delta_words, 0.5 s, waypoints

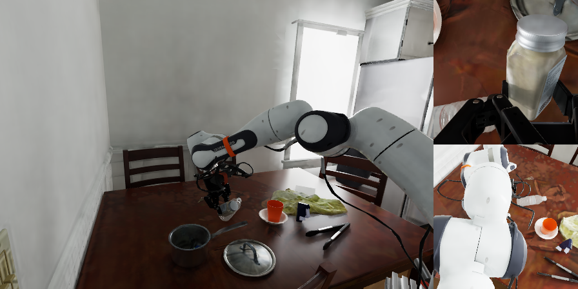R 46 480 865, 39 92 -6, -64 22 -73, 54. Camera 601, 1 22 98, 100 -3 0

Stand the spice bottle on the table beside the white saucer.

R right 96 down 31 away 25 tipnear 15 ccw 27 tipright 25 close 40
